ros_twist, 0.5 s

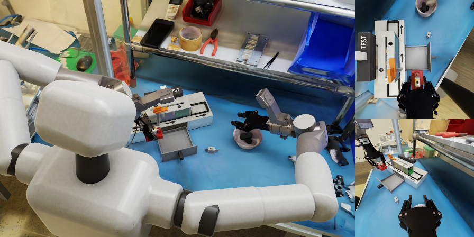R 509 -258 121, 27 85 -45, 95 -30 0, 39. L 363 18 111, 23 -33 -91, -83 -56 0, 40. Camera -310 -292 1108, 60 19 -78, 31 -95 0

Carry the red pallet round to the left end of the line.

right_twist: {linear: {x: 0.000, y: 0.000, z: 0.000}, angular: {x: 0.00, y: 0.00, z: 0.00}}
right_gripper: {position: 0.039}
left_twist: {linear: {x: 0.070, y: 0.146, z: -0.008}, angular: {x: 0.00, y: 0.00, z: 0.00}}
left_gripper: {position: 0.029}
